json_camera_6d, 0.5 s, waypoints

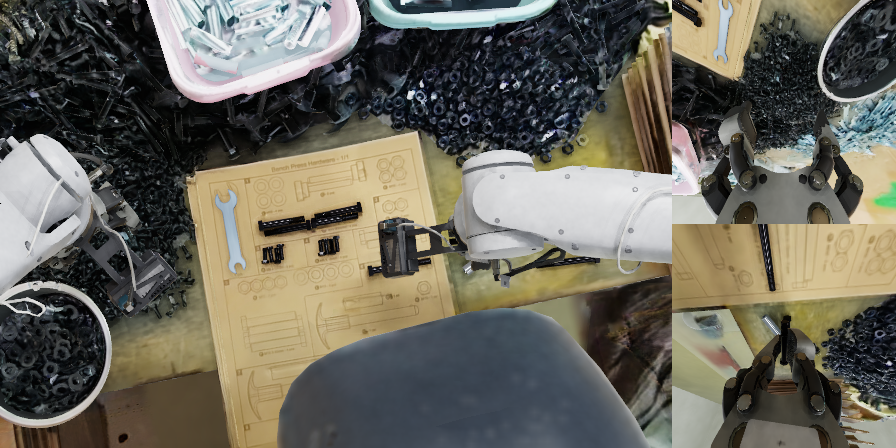R 171 19 1196, 1 16 99, -10 -98 16, 8. L -281 15 1088, 0 16 99, -74 67 -11, 79. Camera 1242, 0 -16 -99
{"right": {"position": [0.171, 0.019, 1.196], "rotation": [-0.995, 0.100, -0.010, -0.100, -0.982, 0.158], "gripper": 0.008}, "left": {"position": [-0.281, 0.015, 1.088], "rotation": [0.674, 0.729, -0.120, -0.739, 0.665, -0.109], "gripper": 0.079}}

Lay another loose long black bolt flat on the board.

{"right": {"position": [0.099, 0.024, 1.199], "rotation": [-0.994, 0.107, -0.015, -0.108, -0.981, 0.159], "gripper": 0.000}, "left": {"position": [-0.281, 0.015, 1.087], "rotation": [0.673, 0.730, -0.120, -0.739, 0.664, -0.110], "gripper": 0.080}}
